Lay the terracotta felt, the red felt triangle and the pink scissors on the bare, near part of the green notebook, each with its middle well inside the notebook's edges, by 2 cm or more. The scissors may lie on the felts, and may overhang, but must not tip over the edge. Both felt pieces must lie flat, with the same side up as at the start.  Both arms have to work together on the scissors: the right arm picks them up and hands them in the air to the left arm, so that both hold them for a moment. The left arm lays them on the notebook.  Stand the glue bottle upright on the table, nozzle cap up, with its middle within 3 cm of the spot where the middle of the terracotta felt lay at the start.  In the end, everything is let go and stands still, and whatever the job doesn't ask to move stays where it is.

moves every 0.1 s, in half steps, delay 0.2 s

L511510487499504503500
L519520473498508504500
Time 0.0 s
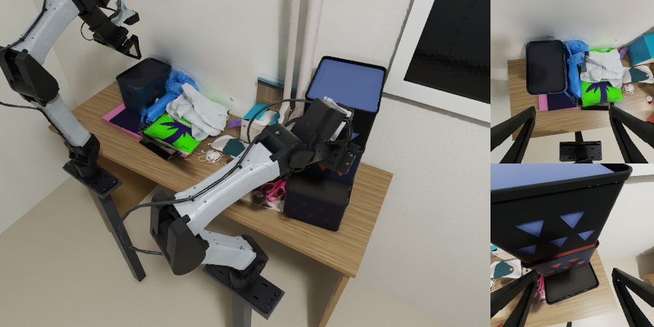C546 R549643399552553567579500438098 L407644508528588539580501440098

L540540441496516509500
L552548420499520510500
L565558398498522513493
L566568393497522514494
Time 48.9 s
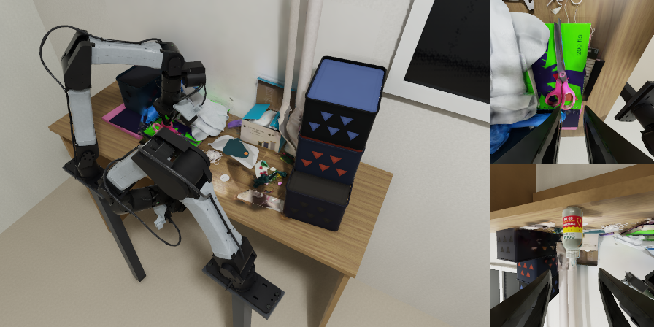C546 R461694411569542559434501575062 L436692479481597512451501413031

done
